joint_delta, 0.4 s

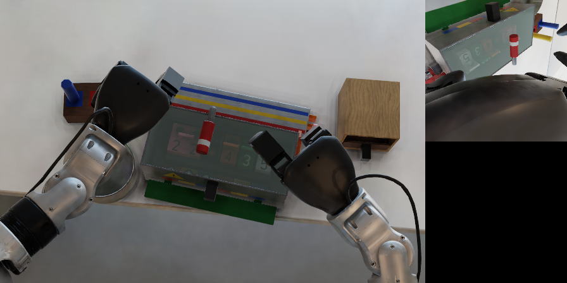R joints -9 -22 3 -8 -70 -35 -12, 301 -48 154, 38 58 -72, 26 68 68, 71, tips -32 37 136, -34 117 128, -56 38 53. L joints -47 62 -56 -9 40 15 3, 370 129 161, 36 -9 -93, 60 -74 30, 35, tips 30 60 128, 31 102 125, 58 42 50. Camera 44 21 1020, 30 2 -95, 5 -100 0

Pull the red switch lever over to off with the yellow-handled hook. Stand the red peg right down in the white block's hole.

R443513593439341518560483t500507500i501495500 L496471559547376556420507i500499500
